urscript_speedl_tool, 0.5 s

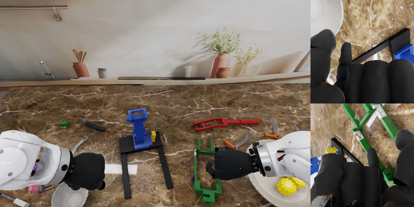R 213 567 263, 2 98 18, 98 1 -17, 40, tips -3 -122 203, 10 -171 195, -25 -133 94, -8 -135 88, 8 -125 80. L -200 545 190, -29 94 -17, 81 34 48, 16, tips -3 137 197, 4 156 187, -23 131 94, -13 128 84, 4 124 76. Camera 625, 0 73 69, 100 0 0

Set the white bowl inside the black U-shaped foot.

speedl(in_tool([-0.002, 0.006, -0.002, -0.02, 0.05, -0.03]), a=5) # right
rq_move(143) # right
set_thumb([0.000, 0.000, 0.000]) # right
set_index([0.000, 0.000, 0.000]) # right
set_middle([0.000, 0.000, 0.000]) # right
set_ring([0.000, 0.000, 0.000]) # right
set_little([0.000, 0.000, 0.000]) # right
speedl(in_tool([0.000, 0.001, 0.015, 0.00, 0.00, 0.00]), a=5) # left
rq_move(210) # left
set_thumb([0.000, 0.000, 0.000]) # left
set_index([0.000, 0.000, 0.000]) # left
set_middle([0.000, 0.000, 0.000]) # left
set_ring([0.000, 0.000, 0.000]) # left
set_little([0.000, 0.000, 0.000]) # left
